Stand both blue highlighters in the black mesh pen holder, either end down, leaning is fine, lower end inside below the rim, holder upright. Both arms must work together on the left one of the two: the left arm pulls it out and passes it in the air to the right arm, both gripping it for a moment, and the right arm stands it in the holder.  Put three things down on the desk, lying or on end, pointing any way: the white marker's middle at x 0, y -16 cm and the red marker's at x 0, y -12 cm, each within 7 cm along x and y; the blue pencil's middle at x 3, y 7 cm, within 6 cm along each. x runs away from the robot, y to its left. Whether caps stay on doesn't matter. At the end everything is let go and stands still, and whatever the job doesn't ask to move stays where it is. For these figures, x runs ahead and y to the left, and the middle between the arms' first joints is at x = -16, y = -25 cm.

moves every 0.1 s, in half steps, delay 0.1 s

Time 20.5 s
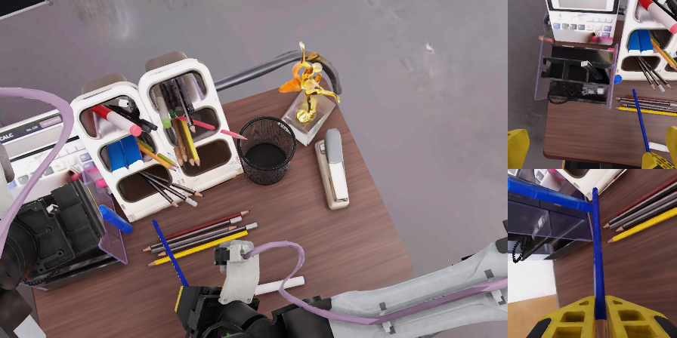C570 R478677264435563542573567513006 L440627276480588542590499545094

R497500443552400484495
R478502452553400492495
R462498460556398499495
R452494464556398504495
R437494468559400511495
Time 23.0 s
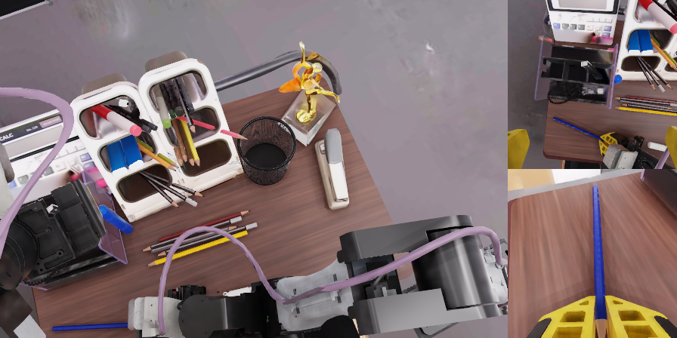C570 R456699254414550496495499600006 L440627276480588542590499545094

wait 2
R502494501500500500514
R502490501500500497500
R504492501501500496519
R508494503502502494509
R509478504502502494505
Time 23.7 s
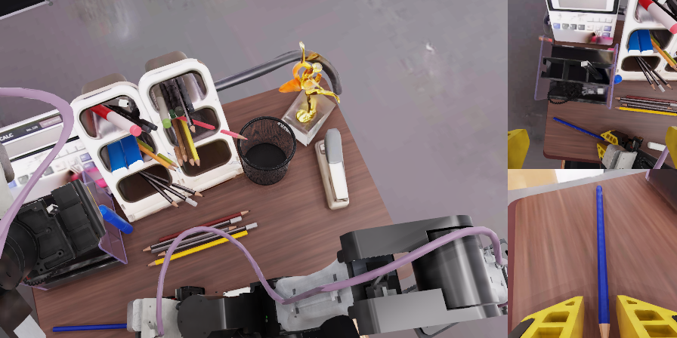C570 R456699254414551494493500600024 L440627276480588542590499545094

R511464508500504493500
R527438517490514493500
R539414524482524497500
R574390537460538510500 L509498522518482486500
R604386552446550520500 L518498543539464471500
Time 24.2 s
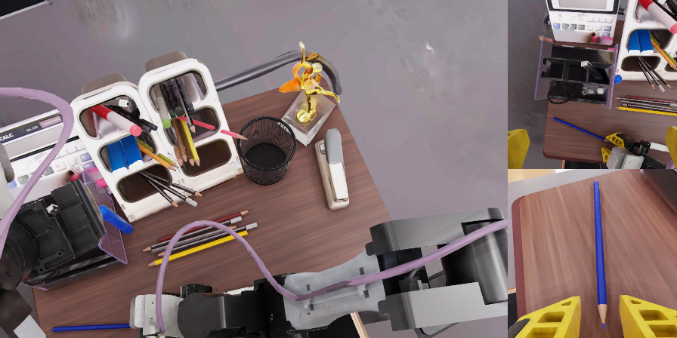C570 R460694254417556495497505600027 L440627276480588542589498545094

R639416560439556512500 L530504557554446453500
R650436566439558505500 L541502565567436443500
R651442559434552501500 L544500572570432435500
R648446552430546501500 L541500575571434433500
R632440553425540504506 L536502586568440428484
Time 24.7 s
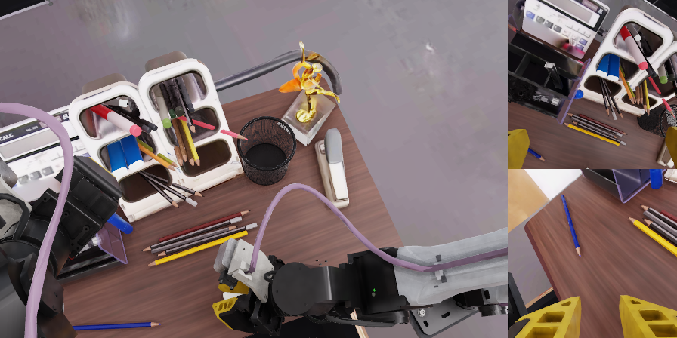C570 R489680265415553501525538589027 L447633283487579560564460566094

R621438552421534506506 L533504594564446423484
R597414564418530514508 L523514607557454420471
R582394568419524520506 L516524613552462419479
R572394571422522522508 L509534613542472436476
R563384566425518527506 L505544611534480451486
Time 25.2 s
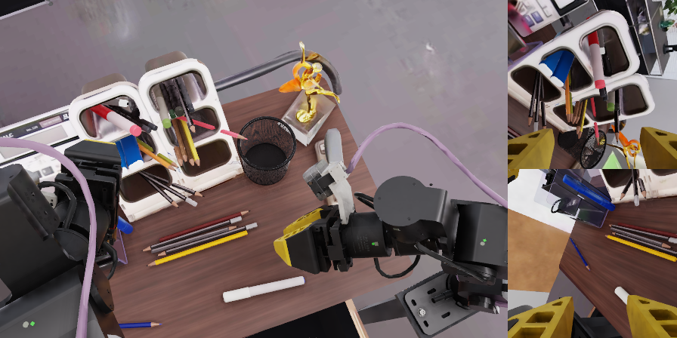C570 R510661283409542504538577552039 L453644298498564577513424563056

R558388573437518528508 L504542592520488473492
R556392579447518528506 L500538574511492488500
R545410570468516523505 L498520550507496498500
R535434558483516517500 L497514530
R518460523494506511500 L497506515
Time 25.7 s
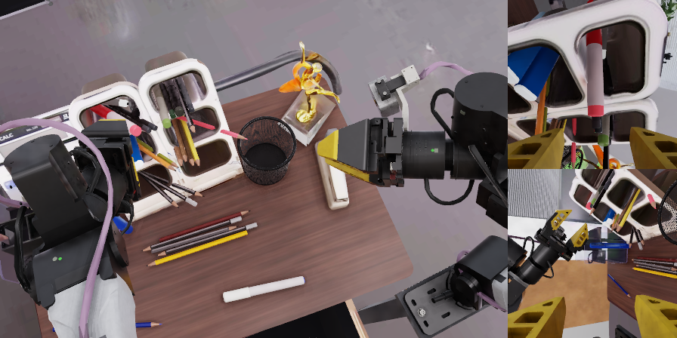C570 R522643306406530515532594514049 L454655312503559580496420559045

R506470502501500508500 L498504509
R502472494504498508500 L498504506
R502472497507500508500 L499506504
R502472497507500508500 L499506504
R504472498508502506500 L499506504
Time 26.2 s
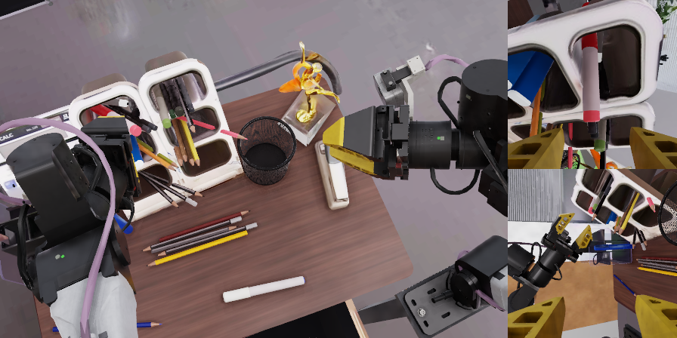C570 R523642307405529514531595509049 L454655313502558581496419558045

R502476501506502505500 L500506503
R502482501506502505500 L500504503
R502488501
R502494501
hold
